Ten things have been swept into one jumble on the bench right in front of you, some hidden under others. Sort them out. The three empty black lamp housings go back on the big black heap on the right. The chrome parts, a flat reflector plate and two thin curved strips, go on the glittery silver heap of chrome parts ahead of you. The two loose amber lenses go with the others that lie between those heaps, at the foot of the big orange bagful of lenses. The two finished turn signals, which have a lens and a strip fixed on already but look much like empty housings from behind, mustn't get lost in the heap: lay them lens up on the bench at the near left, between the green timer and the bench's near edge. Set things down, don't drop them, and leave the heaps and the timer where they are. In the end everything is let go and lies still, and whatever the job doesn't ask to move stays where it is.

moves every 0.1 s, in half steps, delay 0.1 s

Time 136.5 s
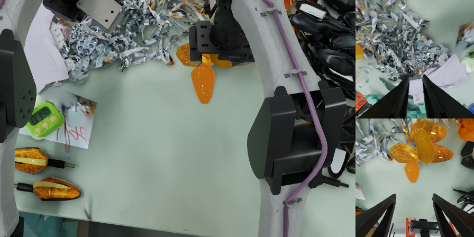C568 R534679354500600499600500506068 L466677376506599514452515414025

done
